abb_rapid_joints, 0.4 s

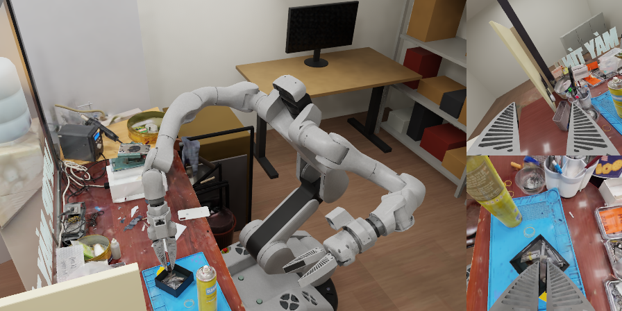R joints 54 -7 -121 -64 87 -44 33, 583 98 105, 7 37 -92, 95 -30 -5, 11. L joints 108 37 -88 -127 -39 23 -48, 401 555 410, 95 -11 -29, -25 -82 -52, 98. Base. Camera 913 1074 1275, -43 -70 -56, -85 53 0
T_ROB_R: MoveAbsJ [53.6,-6.9,-120.8,-63.9,87.1,-43.5,32.9], vmax, fine, tool0;
T_ROB_R: g_MoveTo 10.8;
T_ROB_L: MoveAbsJ [107.7,36.8,-88.4,-127.1,-39.1,22.6,-48.4], vmax, fine, tool0;
T_ROB_L: g_MoveTo 98.5;
Set_base [0.0,0.0,0.0];

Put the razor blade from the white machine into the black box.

T_ROB_R: MoveAbsJ [53.2,-6.6,-120.6,-63.9,87.1,-43.4,32.6], vmax, fine, tool0;
T_ROB_R: g_MoveTo 7.6;
T_ROB_L: g_MoveTo 100.4;
